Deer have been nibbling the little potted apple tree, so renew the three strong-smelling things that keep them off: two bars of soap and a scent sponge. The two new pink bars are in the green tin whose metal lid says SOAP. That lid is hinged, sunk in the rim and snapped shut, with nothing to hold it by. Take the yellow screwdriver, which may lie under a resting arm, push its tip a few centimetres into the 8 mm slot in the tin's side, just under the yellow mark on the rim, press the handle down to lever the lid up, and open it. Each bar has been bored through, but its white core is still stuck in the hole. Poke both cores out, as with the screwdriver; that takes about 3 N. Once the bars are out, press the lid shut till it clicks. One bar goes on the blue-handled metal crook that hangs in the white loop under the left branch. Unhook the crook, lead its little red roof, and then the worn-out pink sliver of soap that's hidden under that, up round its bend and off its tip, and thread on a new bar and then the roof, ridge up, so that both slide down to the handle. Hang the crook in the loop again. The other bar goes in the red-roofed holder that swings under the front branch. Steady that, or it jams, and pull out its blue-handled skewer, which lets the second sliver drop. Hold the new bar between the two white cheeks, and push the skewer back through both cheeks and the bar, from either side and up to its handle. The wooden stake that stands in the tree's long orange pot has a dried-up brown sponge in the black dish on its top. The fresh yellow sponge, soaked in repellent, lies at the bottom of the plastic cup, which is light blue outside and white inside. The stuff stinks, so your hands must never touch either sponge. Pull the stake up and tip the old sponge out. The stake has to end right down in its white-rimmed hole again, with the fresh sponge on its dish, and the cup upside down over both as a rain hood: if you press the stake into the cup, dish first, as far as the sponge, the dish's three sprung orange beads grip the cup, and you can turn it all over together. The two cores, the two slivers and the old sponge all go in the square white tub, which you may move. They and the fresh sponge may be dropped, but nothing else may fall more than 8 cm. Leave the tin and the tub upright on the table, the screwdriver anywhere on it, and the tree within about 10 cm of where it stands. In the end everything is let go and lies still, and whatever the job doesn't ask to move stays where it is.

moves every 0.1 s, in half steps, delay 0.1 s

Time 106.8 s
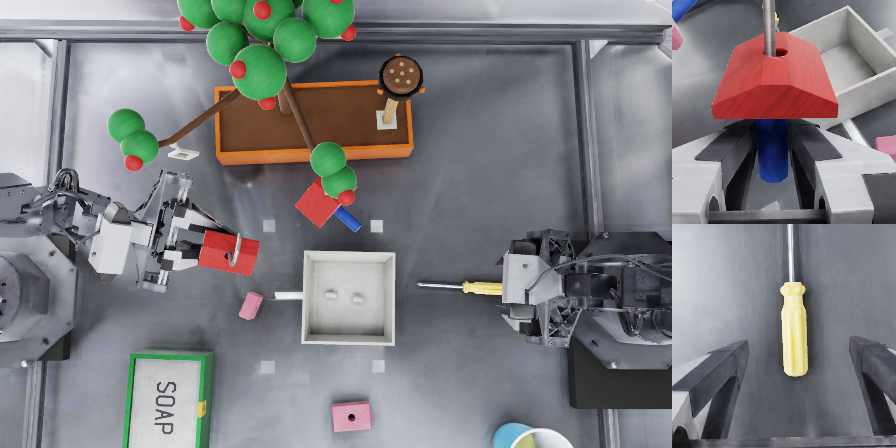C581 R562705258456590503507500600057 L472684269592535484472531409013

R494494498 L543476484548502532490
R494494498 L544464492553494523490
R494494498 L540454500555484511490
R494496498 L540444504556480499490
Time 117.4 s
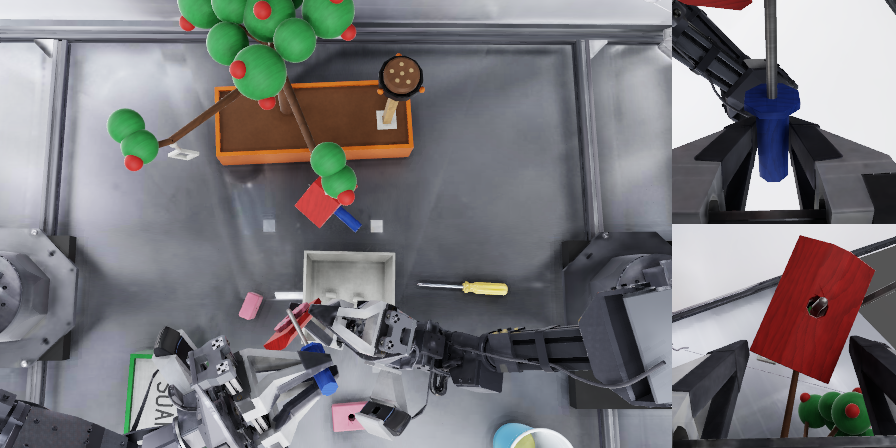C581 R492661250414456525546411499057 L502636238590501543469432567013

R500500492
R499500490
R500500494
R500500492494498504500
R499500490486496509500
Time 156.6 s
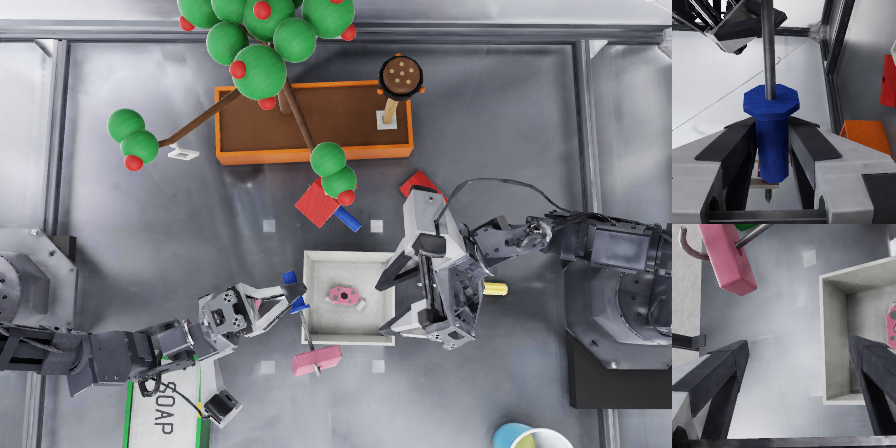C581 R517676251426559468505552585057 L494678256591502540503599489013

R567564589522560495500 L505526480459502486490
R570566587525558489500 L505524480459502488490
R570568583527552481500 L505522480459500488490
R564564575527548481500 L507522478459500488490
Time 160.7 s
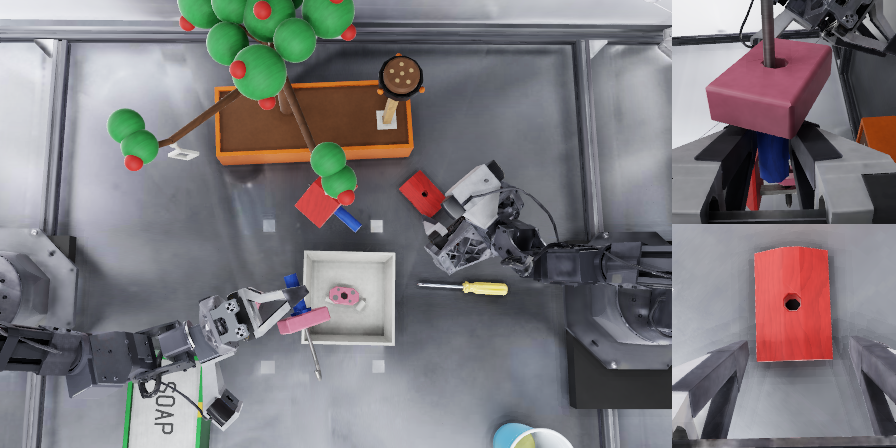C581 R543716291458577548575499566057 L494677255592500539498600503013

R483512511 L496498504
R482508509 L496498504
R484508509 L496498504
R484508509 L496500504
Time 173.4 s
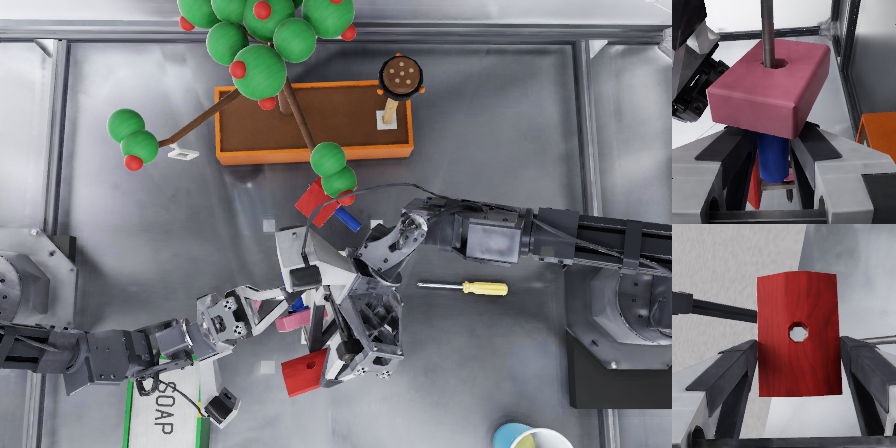C581 R497665233454555430477568569046 L494676256592501539498600504013

R498492500
R498494500
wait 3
R498496502
hold
hold
R498498502
hold
R498502506504502500490
R497508510506504498490
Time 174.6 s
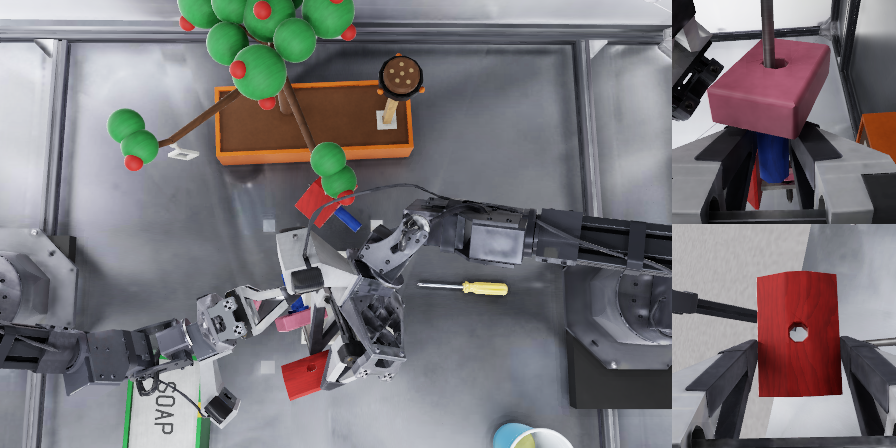C581 R497664232453554430476568569046 L494676256592501539498600503013

R498508508
R499508510
R497512512504502498490
R497510510
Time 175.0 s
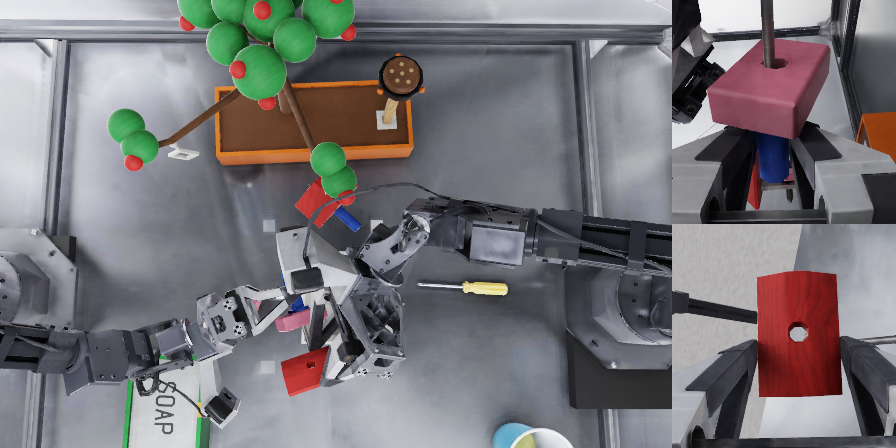C581 R497665233453556432476566571046 L494676256592501539498600503013

R497510510
R498508508
R498508508
R498508506
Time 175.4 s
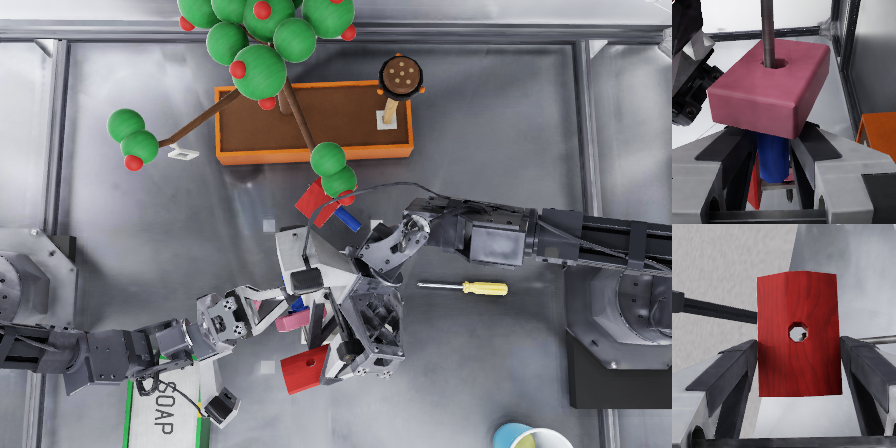C581 R497665234453557433476565572046 L494676256592501539498600503013

R498508504
R498508504
R498508506
R498508506
R498508506
R498508506
R498508506
R500510504
R500508504
R498506504
R500504504
R500506504
R500504504
R500504504
R500504504
R500506504
R500504504
R500504502
R500506500
R500504500
R497496512500502496490
R495486522498502492490
R497492516498502494490
R500504504
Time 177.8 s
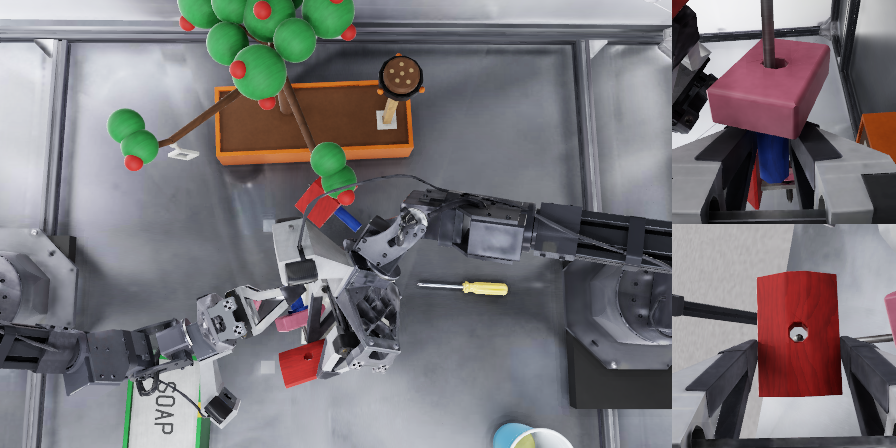C581 R496664236454558433479566572046 L494676256592501539498600503013

R504512494
R505516490
R507520484
R509520482
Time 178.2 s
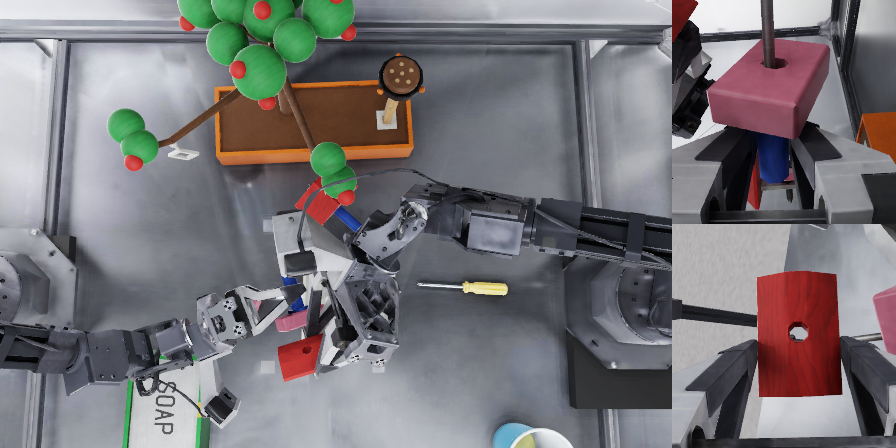C581 R496664237453558434480566572046 L494676256592501539498600503013

R509516482
R507512486
R507510488
R507508488
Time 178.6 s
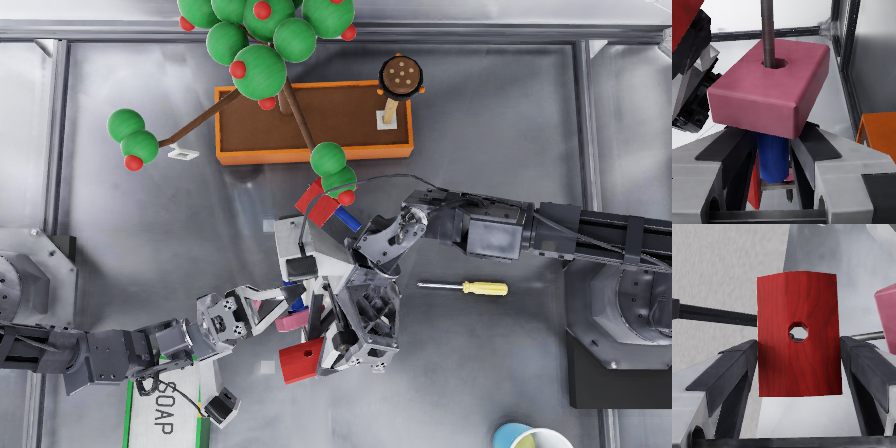C581 R496665236453558434480566572046 L494676256592501539498600503013

R507508488
R505508490
R505508488
R505508490
R507508488
R505508490
R506506492
R504504492
R504504492
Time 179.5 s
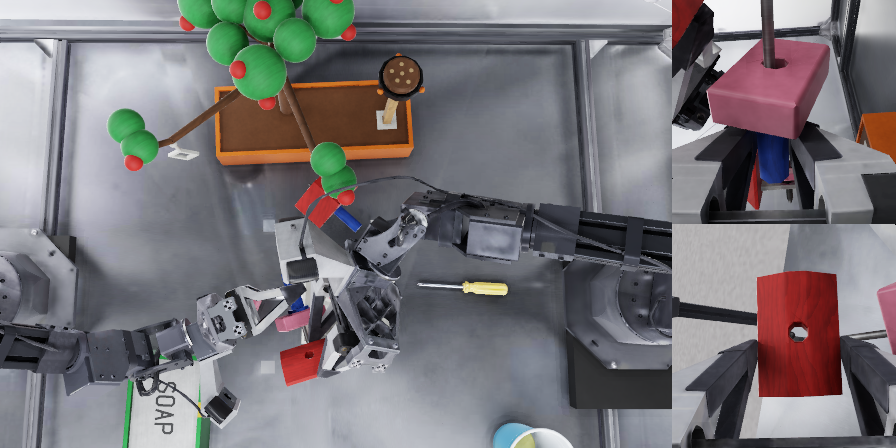C581 R497666235453558433480567572046 L494676256592501539498600503013

R504506492
R504506492
R504504494
R504506494
R504506494
R504504494
R504506494
R504506494
R504506494
R504506494
R503506490
R503504486500496498490
R503504486
R503504490
R502502494
R500502494
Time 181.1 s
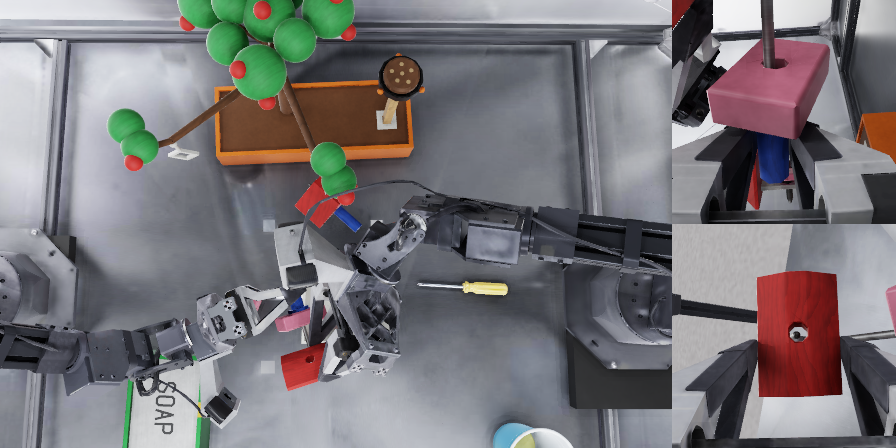C581 R497666234454558433479567572046 L494676256592501539498600503013

R500502494
R500502494
R500502494
R500502494
R502502494
R502502494
R502502494
R502502494
R502502494
R500502496
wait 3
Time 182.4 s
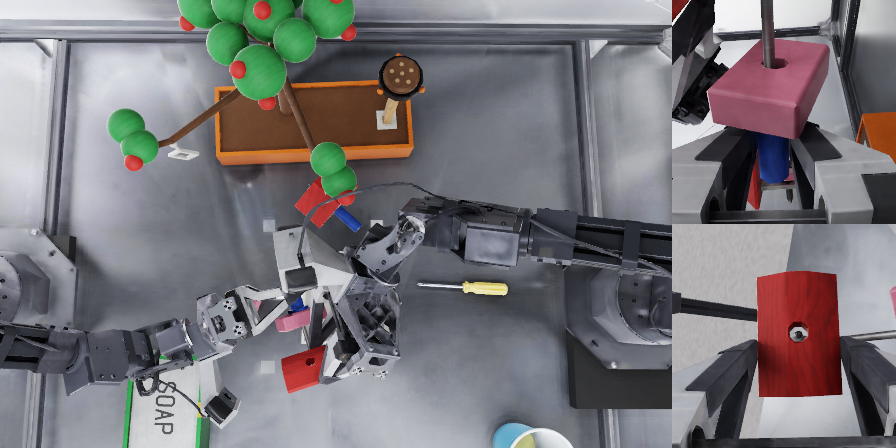C581 R497666234455558433479567572046 L494676256592501539498600503013

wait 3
R502504494
R504508494
R506512492
R507516490
R507518488
R509518488
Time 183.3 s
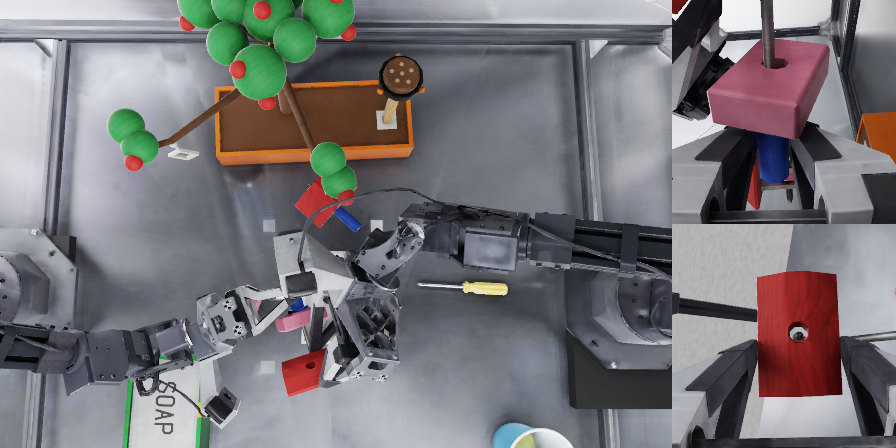C581 R497668232454558433480567572046 L494676256592501539498600503013

R507514490
R508512494
R506508498
R506506500
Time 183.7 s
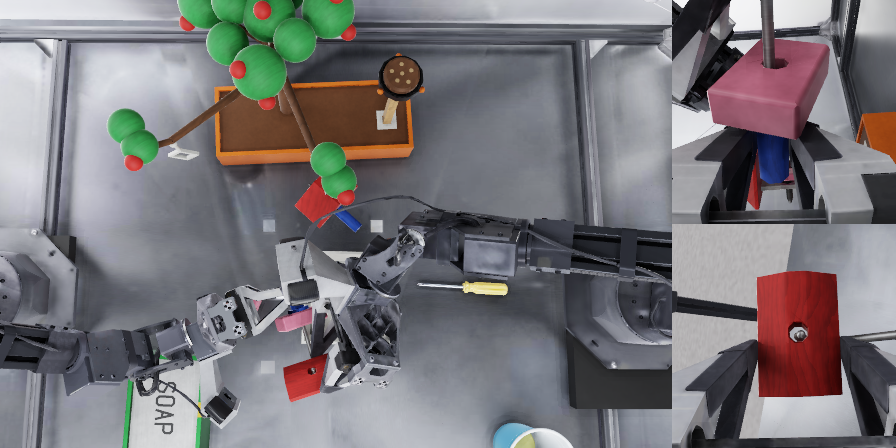C581 R498669231455558433480567572046 L494676256592501539498600503013

R506506500
R504506500
R504506500
R506506500
R506506500
R506506500
R506506500
R506506500
R504504500
R502502500
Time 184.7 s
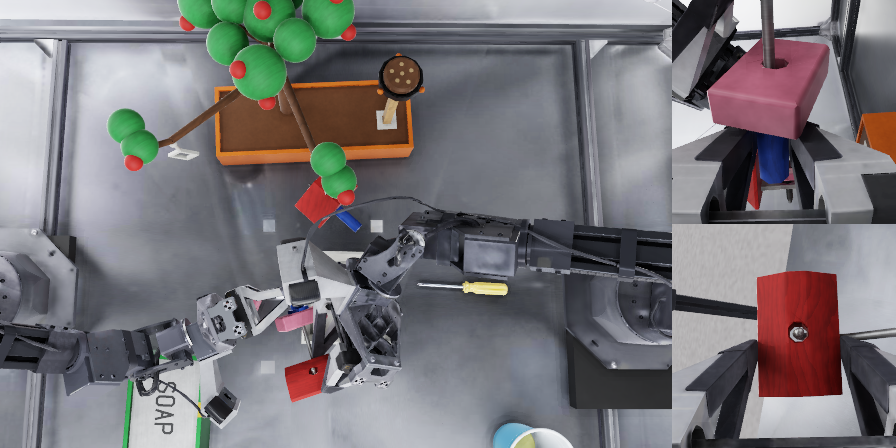C581 R498669231455558433479567571046 L494676256592501539498600503013

R504502500
R504502500
R502502500
R504502500
R502502500
R502502500
R504502500
R504502500
R502502500
R502502500500500500514
R502502500500500500512
R504502502500500500509
R502502500
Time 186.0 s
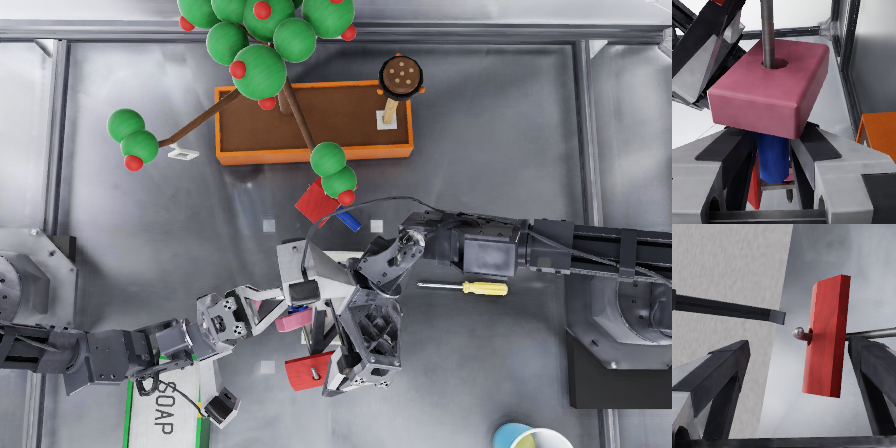C581 R498669231455558433479567571056 L494676256592501539498600504013

R504502500
R504502500
R504502500
R508498506
R511492511
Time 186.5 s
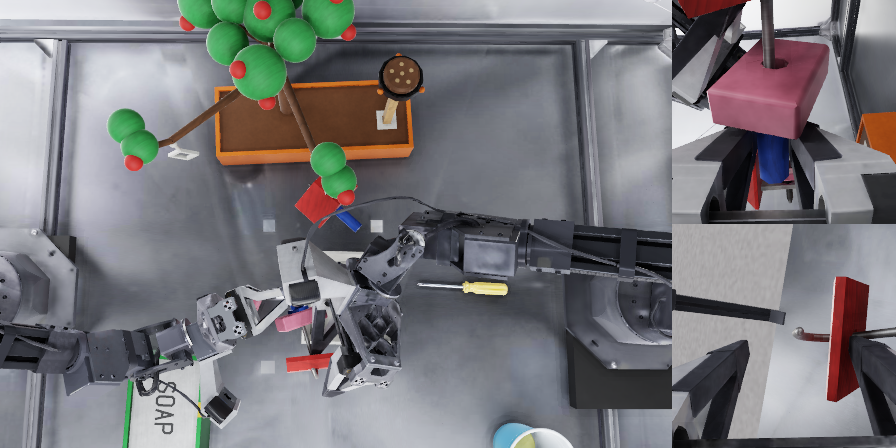C581 R498670231455558433480567571057 L494676256592501539498600504013

R517478527
R524466539
R525458555510516509500
R525460561519528515500
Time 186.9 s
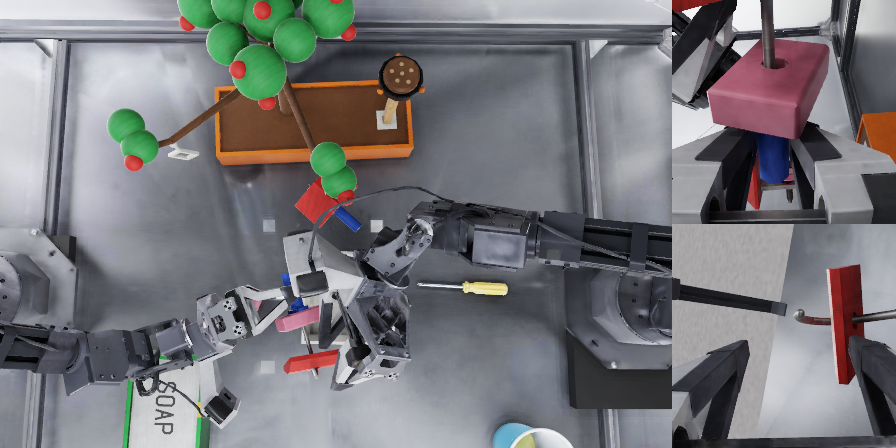C581 R501667234455559433479566572057 L494676256592501539498600504013

R517468555527540523500 L502508494486498495490
R508480548531544526500 L505514490472498491490
R504486544534546530500 L507520486463498490490
R506488536534544532500 L509520482463500488490
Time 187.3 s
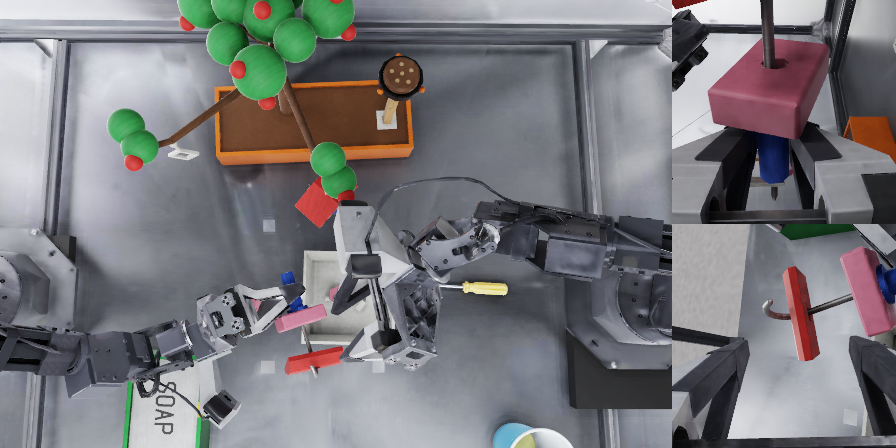C581 R503663243434560455489552585057 L494678256591502541502600492013

R506488540534544534500 L509522482463500488490
R506488542534544534500 L511522481463500488490
R506488544534542536500 L511520481463500488490
R506484544536538538500 L511518479463502488490
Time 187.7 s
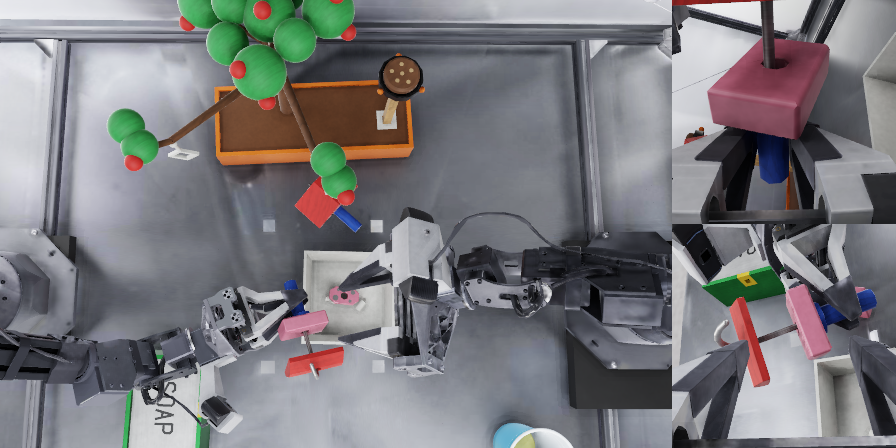C581 R504661250415551487506533594057 L494681253591504541509595469013

R506482544536536540500 L511518477463502488490
R509486550534542540500 L513518475463500488490
R511488550534540540500 L513518473463500488490
R508490546536536538500 L513516473463502488490
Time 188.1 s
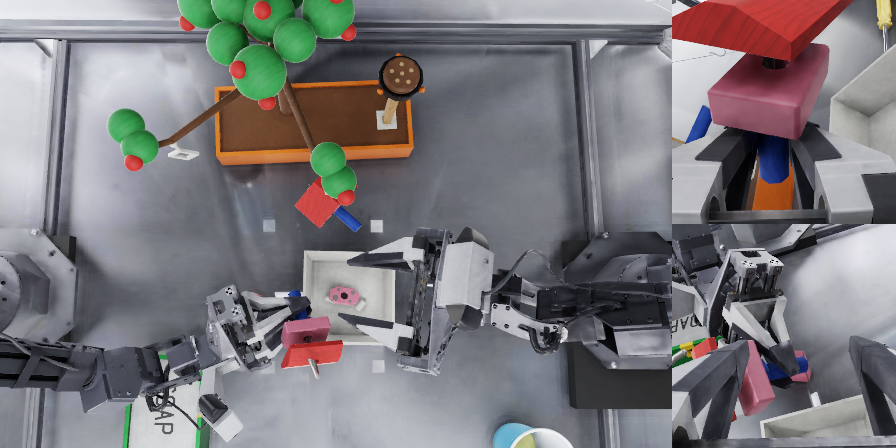C581 R505657257405528516522517596057 L495684250592506540517583448013

R506492544538532538500 L513514471463502488490
R506490540538530540500 L513512471463500488490
R508490534536526538500 L496508492475496513490
R507492528534522532500 L481504513486494539490
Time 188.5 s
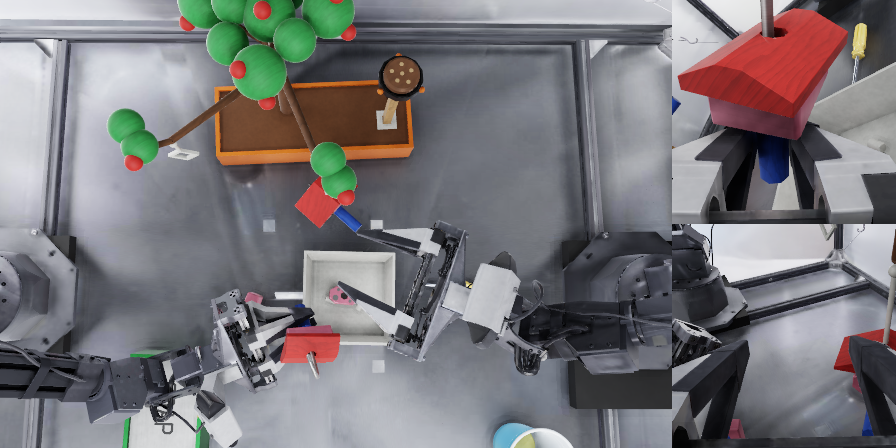C581 R506655265407503537538505593057 L497686247592508538523569432013

R505496516525514523500 L467496530487496551490
R505498510519508517500 L460498540481498555490
R502502504510502509500 L456500546471504552490
R502504500504500504500 L456500544464510544490
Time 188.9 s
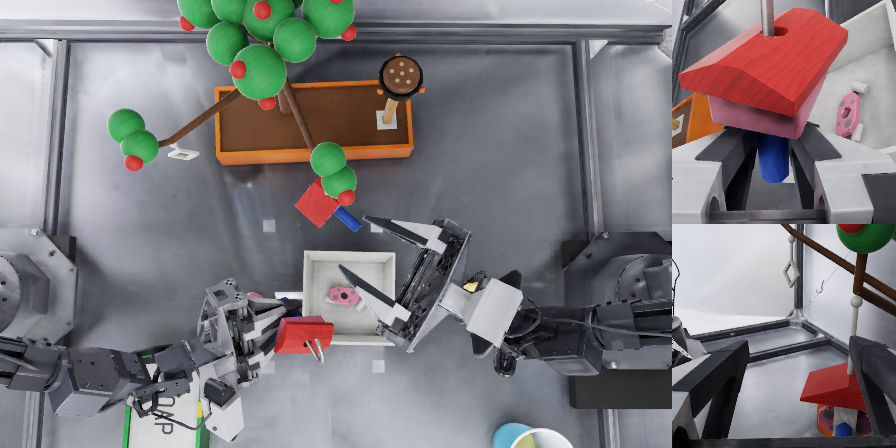C581 R507653269414481547548497587057 L491686250584540537502566425013

R500506500 L454498544460514532490
R500506500 L456498540457518524490
R500506500 L458496538456520510490
R500506500 L460492538456520498490
